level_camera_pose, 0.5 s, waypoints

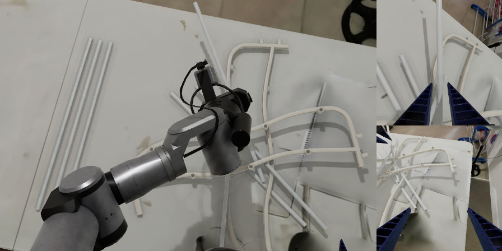R 380 1009 36, -4 56 83, 100 1 5, 103. L 101 1073 392, 16 75 65, 88 -40 25, 29. Camera 1162, 0 96 28, 100 0 0
R595752259496556583600501505103 L525768348516575565588460525029

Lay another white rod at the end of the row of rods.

L525771351515575565589461525000
